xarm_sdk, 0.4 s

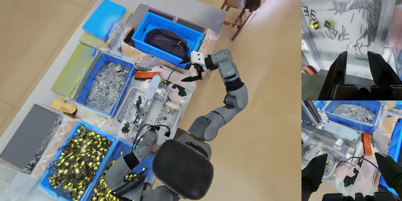R 173 -341 263, 68 43 -59, 52 -85 -3, 82. L 159 -53 95, 4 -25 -97, -2 97 -25, 34. Camera 146 -6 853, 13 -23 -96, -86 -50 0
right.set_servo_cartesian([172.6, -341.0, 262.9, -177.5, -53.9, 29.2])
right.set_gripper_position(850)
left.set_servo_cartesian([158.7, -53.2, 95.1, -165.6, 1.7, -178.2])
left.set_gripper_position(355)

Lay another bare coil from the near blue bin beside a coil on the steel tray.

right.set_servo_cartesian([172.6, -341.0, 262.8, -177.5, -53.9, 29.3])
left.set_servo_cartesian([158.3, -29.2, 106.4, -165.2, -1.7, -172.9])
left.set_gripper_position(365)
